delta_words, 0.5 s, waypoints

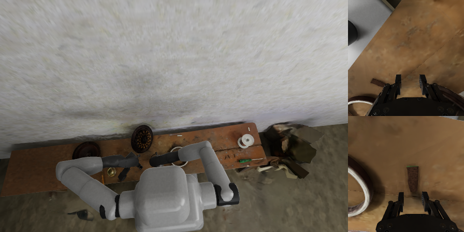R -133 1361 196, -5 99 15, -95 0 -30, 33. L -275 1271 153, 0 100 0, -75 0 66, 33. Camera 1393, -1 92 39, 100 1 0

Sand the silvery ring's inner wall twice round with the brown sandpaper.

R left 2 down 9 near 1 tipaway 0 open 1 L right 1 tipaway 0 open 1
